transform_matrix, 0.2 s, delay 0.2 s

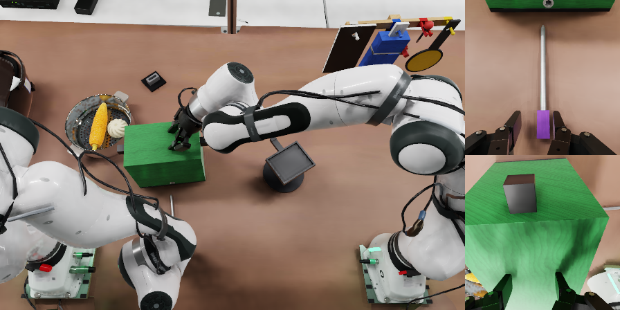R 308 182 215, -7 57 -82, -99 -11 1, 56. L 24 185 29, 52 10 -85, 17 -99 -1, 42. Camera -151 -7 1105, 42 0 -91, 2 -100 1
right matrix: 0.087 -0.993 -0.074 0.308 -0.817 -0.114 0.565 0.182 -0.570 0.011 -0.822 0.215; gripper: 0.056
left matrix: 0.838 0.169 0.518 0.024 0.139 -0.986 0.096 0.185 0.527 -0.009 -0.850 0.029; gripper: 0.042

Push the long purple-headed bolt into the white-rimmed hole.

right matrix: 0.105 -0.989 -0.101 0.303 -0.831 -0.143 0.538 0.176 -0.547 0.027 -0.837 0.186
left matrix: 0.837 0.183 0.516 0.021 0.152 -0.983 0.103 0.179 0.526 -0.008 -0.850 0.018
